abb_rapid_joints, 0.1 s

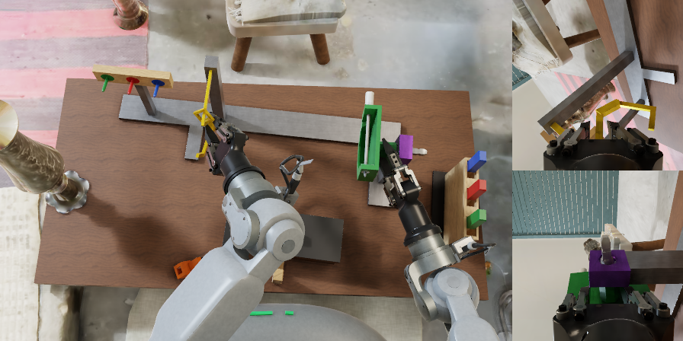R joints -75 66 19 86 105 -13 -26, 504 -195 313, 93 37 1, 1 0 -100, 42. L joints 55 -85 7 -100 133 29 73, 530 137 353, 79 40 -46, -60 39 -70, 24. Camera 135 35 1289, 31 1 -95, 4 -100 0
T_ROB_R: MoveAbsJ [-74.7,65.6,19.3,85.5,105.2,-12.7,-26.4], vmax, fine, tool0;
T_ROB_R: g_MoveTo 42.2;
T_ROB_L: MoveAbsJ [55.3,-85.1,6.6,-99.9,132.9,29.2,72.6], vmax, fine, tool0;
T_ROB_L: g_MoveTo 24.3;

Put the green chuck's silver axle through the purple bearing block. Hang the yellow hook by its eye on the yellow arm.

T_ROB_R: MoveAbsJ [-76.1,65.8,20.0,89.1,107.4,-11.5,-20.0], vmax, fine, tool0;
T_ROB_R: g_MoveTo 43.4;
T_ROB_L: MoveAbsJ [57.5,-85.4,9.2,-105.2,135.8,26.6,75.7], vmax, fine, tool0;
T_ROB_L: g_MoveTo 25.0;
